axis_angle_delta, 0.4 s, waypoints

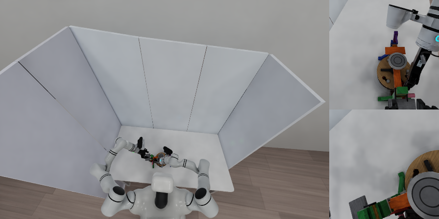R 318 80 99, 20 52 -83, -28 -78 -56, 0. L 345 143 215, 3 -48 -87, -100 -7 1, 40. Camera -51 -41 1334, 63 2 -77, 2 -100 -2

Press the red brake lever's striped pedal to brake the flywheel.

right position: 0.0 -0.2 -0.3; rotation: -0.85 0.46 -0.25 0.1
left position: 0.0 0.0 0.0; rotation: -0.25 -0.81 -0.52 0.1; gripper: 4.0
